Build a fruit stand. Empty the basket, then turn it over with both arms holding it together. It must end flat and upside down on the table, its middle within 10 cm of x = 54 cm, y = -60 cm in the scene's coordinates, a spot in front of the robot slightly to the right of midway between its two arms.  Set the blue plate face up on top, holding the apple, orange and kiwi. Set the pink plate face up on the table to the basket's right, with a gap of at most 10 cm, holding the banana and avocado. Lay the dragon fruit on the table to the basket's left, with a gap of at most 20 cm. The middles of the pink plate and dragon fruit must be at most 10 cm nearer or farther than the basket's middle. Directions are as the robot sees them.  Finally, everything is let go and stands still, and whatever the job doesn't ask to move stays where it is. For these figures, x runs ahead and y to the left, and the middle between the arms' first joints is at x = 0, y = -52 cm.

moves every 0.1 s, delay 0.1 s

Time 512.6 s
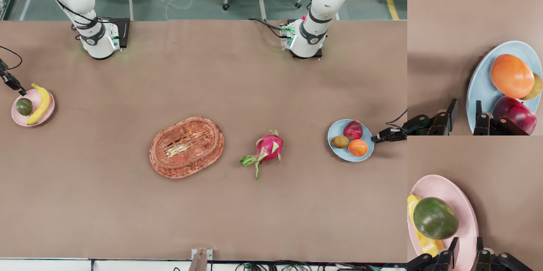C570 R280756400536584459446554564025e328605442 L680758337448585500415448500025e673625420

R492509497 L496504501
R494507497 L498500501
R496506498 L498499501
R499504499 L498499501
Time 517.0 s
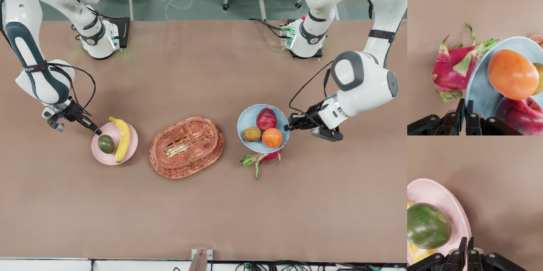C570 R381749346545585471430553548002e363601432 L569717337450587499413450500004e626598435

R503495493 L425506486501500503496
R503495493 L424508483501500504496
R503495493 L423509480501501503496
R502496495 L423510478501501503496
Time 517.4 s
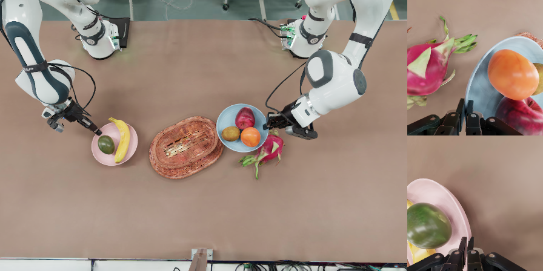C570 R381749345545584470431554549002e363601432 L550720338450587498413450499004e622600431

R500498498 L422511478501501503496
L422512477501501503496
R498500501 L423514477501501503496
L424516477
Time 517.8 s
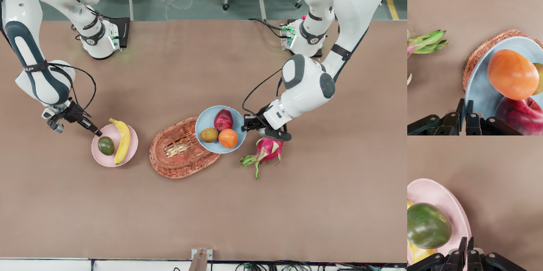C570 R381748344545584470432554549002e363601432 L529723338450586499414450500004e618606422

L425517477
L426517477
L433516478
L441514478
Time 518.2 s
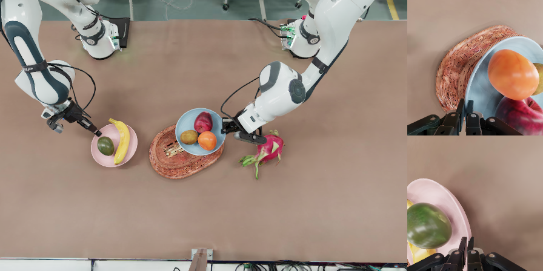C570 R381748344545584470432554549002e363601432 L510727337449586500414449500004e611612414

L455511479
L467509480
L478506481
L486504482
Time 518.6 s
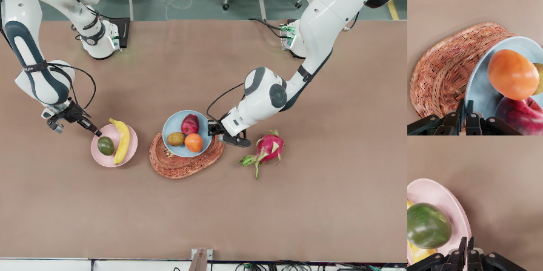C570 R381748344545584470432554549002e363601432 L501730336448586500414448500004e606617411

L489502484
L490502485
L490502486
L490502487
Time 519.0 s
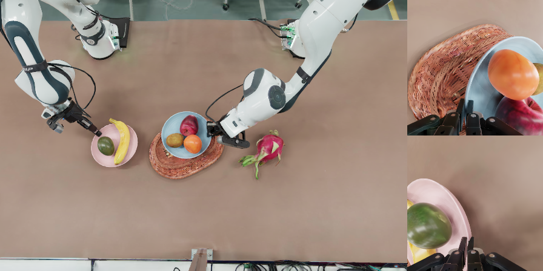C570 R381748344545584470432554549002e363601432 L500730335448586500414448500004e605618409

L490502488
L491501491
L493499494
L496497498
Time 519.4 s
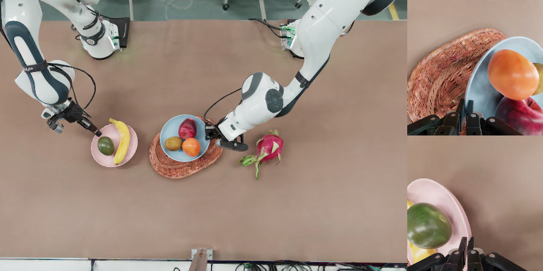C570 R381748344545584470432554549002e363601432 L498731332448585499415448499004e604621408

L499496501
L501496502
L503497502
L504498502
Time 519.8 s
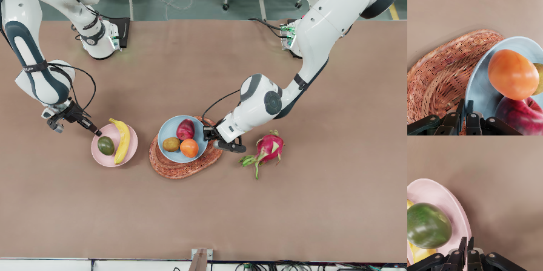C570 R381748344545584470432554549002e363601432 L497731331447585499415447500004e604622407

L504498502
L504498502
L503498502
L503499502
L503499503
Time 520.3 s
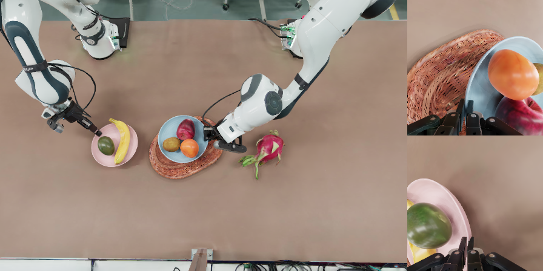C570 R381748344545584470431554549002e363601432 L497731331447585500415447499004e604622407

L502499503
R500502500 L502502503
R500505500 L503504503
R500512500 L503512502
R500519499 L503519502
R500526498 L502525501
R500531496 L501530498
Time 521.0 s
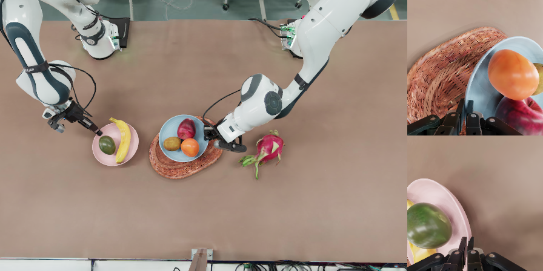C570 R382751346545585471430553547002e363602430 L498733333448585501415448499004e604622406

R499526493 L499527495
R499518489500503500498 L498522494
R499511487499504500498 L497516493
R498506486499504500498 L497511493
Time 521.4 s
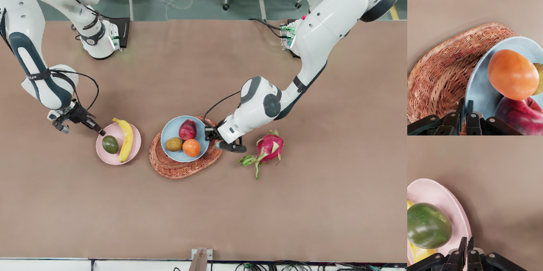C570 R382756347546585473430553547002e363604427 L499737334448586501414448498004e604624405

R498504487499504500498 L497509493
R498504488499504500498 L497508493
R498505490499503500516 L497509494498500501514
R498506494499502500516 L497508495499500500514
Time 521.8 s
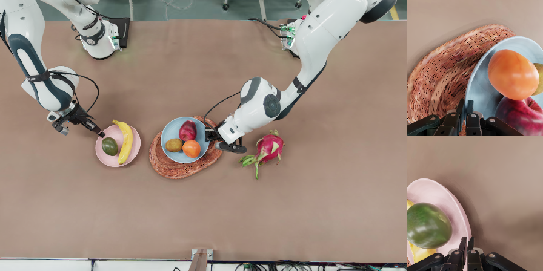C570 R382756345545584471431554549002e362605425 L499738333448585500415448499004e604624405

R499505497500501501516 L497505497499500500514
R499503500500500501505 L497502497
R498498503 L499496498
R497493505 L503493499
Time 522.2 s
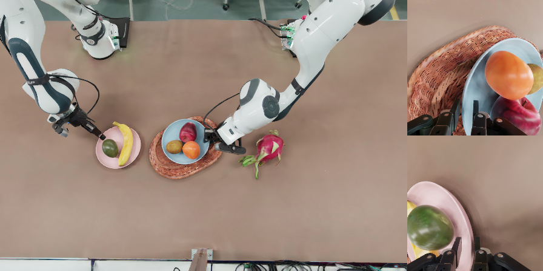C570 R381758344545584470431554549018e362606424 L498740332448585499415448499018e604625404

R493484508 L510485500
R489475511 L516478501
R480459517500500500540 L526463503501500500540
R474445525501500499540 L535449506502500500540
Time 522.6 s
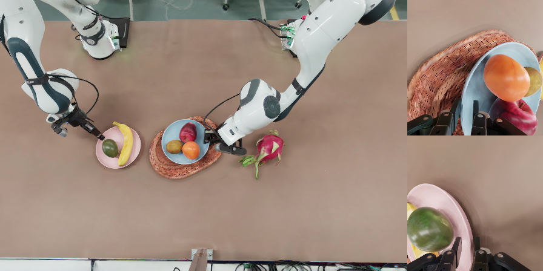C570 R379756343544585470431553549018e362605425 L499738330448585498415448500018e604624405

R467427537501500499540 L548432511503501499540
R463414546501499498540 L560421517503501499540
R460406554501500498540 L567415522503500499540
R459404558501500498528 L571415525503500498531
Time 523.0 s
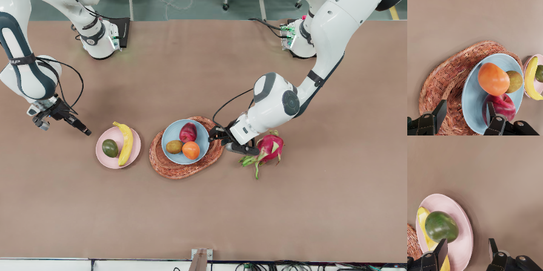C570 R366737346543585469430553548069e361597443 L510716325446584498416446501066e612614412

R474431551502500498516 L554442527503500498519
R489459542 L535469527502499498507
R501485532503500500500 L516492525
R506501525505499500500 L505504523503500500500
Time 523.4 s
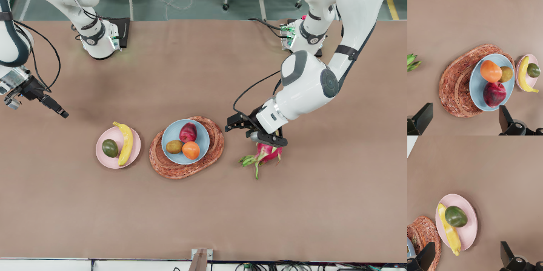C570 R359718354545583466432556547085e362592464 L523701327449586497414449501085e617605423

R505505521506499500500 L503505519504500501500
R505503518505499501500 L504502515503499501500
R503500514504500501500 L504499511
R503497510 L505497508
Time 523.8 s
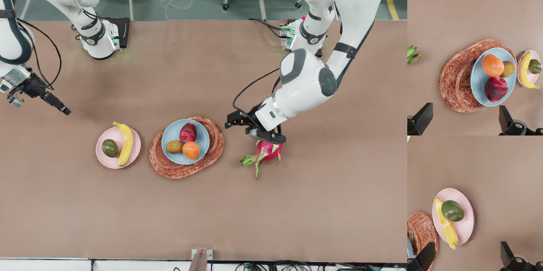C570 R359721357545584470431554549085e362592466 L523703331448585500415448499085e617604424

R503495506 L505495505
R502494504 L504495503
R502495502 L502497502
R501498501
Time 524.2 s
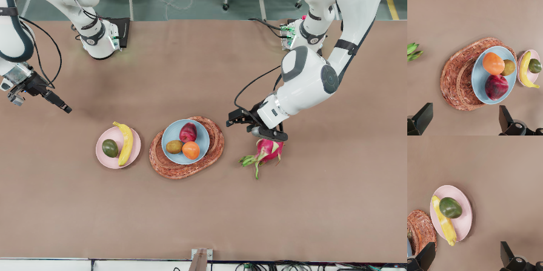C570 R360720359544585471431553549085e363592468 L524702332448585499415448499085e618603426

hold
hold
R499502498
R499502498 L499501499
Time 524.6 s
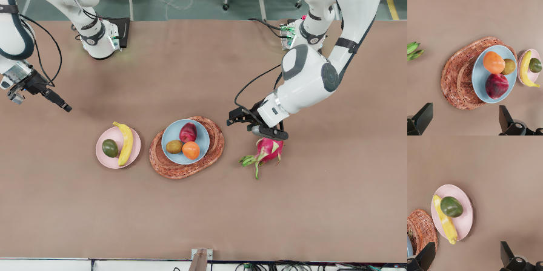C570 R360719360544585471431553549085e363592469 L524702332448586499414448499085e617602427

R499502498 L499501498
R499502498 L499501498
R499502498 L499500498
R499502498 L498500498
R499502498 L498500498
R499502498 L498500498
R499502498 L498500498
R499502498 L498500498
R499502498 L498500498
R499502498 L498500498
R499501498 L498500498
R499501498 L498500498
R499501498 L498500498
R499500497 L498501498
R499499497 L499501499
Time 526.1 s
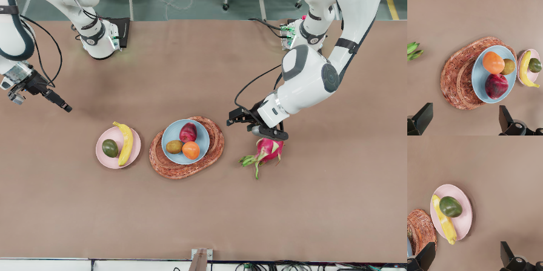C570 R360720360544585471431553550085e363592468 L524701332448585500415448499085e618603427

done
